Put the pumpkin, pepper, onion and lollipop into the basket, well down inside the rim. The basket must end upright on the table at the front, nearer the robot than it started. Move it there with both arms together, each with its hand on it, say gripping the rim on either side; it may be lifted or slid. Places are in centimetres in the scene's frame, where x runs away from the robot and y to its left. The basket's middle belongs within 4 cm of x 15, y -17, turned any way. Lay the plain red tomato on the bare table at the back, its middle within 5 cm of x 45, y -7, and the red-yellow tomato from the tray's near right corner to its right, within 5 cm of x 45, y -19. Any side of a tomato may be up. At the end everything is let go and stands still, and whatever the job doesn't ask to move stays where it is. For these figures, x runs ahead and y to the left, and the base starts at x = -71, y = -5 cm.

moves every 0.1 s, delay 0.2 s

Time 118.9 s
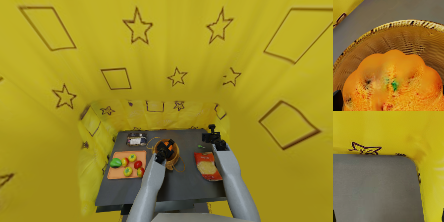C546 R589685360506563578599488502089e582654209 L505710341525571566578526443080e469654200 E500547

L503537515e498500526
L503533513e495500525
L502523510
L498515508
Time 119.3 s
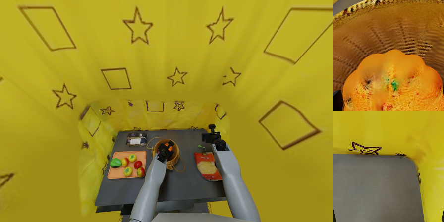C546 R589685360506563578599488502089e582654209 L507726346526571566578525443080e471654208 E500547

L499508505
L500506504
L500502502500499500514e493499505
L499499502500499500510e493499503
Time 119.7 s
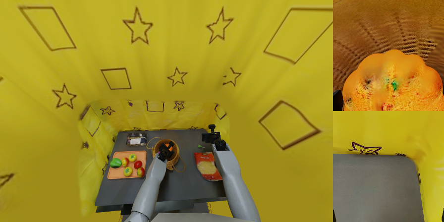C546 R589685360506563578599488502089e582654209 L506730349525571566578526443080e470654213 E500547

L500499499499501500509
L496500500
L496499501
L497499500
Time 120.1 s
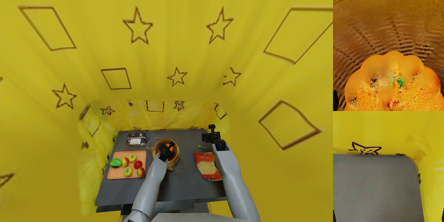C546 R589685360506563578599488502089e582654209 L507731349526570566578525443088e469654213 E500547

hold
hold
hold
hold
